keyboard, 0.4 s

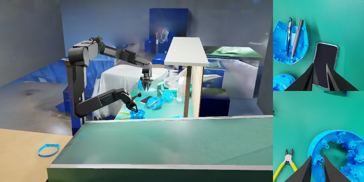R 0 732 1595, 58 81 9, 11 3 -99, 22. L 84 700 1954, -4 92 -39, -88 15 44, 24. Camera 818, 0 34 94, 100 0 0

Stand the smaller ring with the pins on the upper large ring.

R> d1 f11 s2 x22
